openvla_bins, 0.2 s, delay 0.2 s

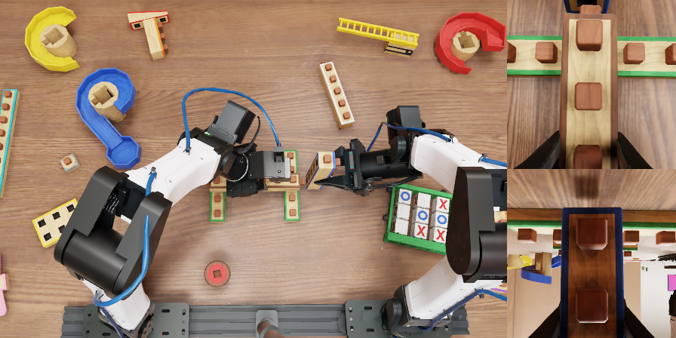R 135 10 867, -88 14 45, 1 96 -29, 31. L 18 25 902, 49 28 83, 2 95 -33, 31. Camera 910, 2 -31 -95

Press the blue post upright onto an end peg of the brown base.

128 128 128 128 128 128 0 128 128 128 128 128 128 0
